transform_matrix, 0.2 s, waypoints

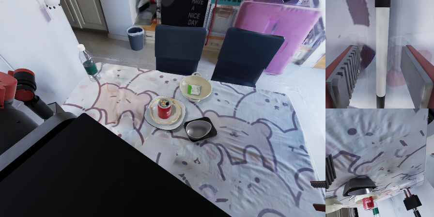R 396 -301 163, -22 57 -79, -96 2 29, 70. L 120 549 22, 1 0 -100, 52 86 1, 32. Base. Head 34 54. Camera 98 35 665, 48 33 -81, 56 -83 0
right matrix: -0.183 -0.958 -0.220 0.396 -0.819 0.025 0.574 -0.301 -0.544 0.285 -0.789 0.163; gripper: 0.070
left matrix: -0.856 0.517 0.011 0.120 0.517 0.856 0.004 0.549 -0.007 0.009 -1.000 0.022; gripper: 0.032
base: 0.000 0.000 0.000
head: 0.599 0.949

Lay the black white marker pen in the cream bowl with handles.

right matrix: -0.182 -0.958 -0.220 0.396 -0.819 0.023 0.574 -0.301 -0.545 0.284 -0.789 0.163
left matrix: -0.856 0.517 0.010 0.120 0.517 0.856 0.005 0.549 -0.006 0.009 -1.000 0.019; gripper: 0.031
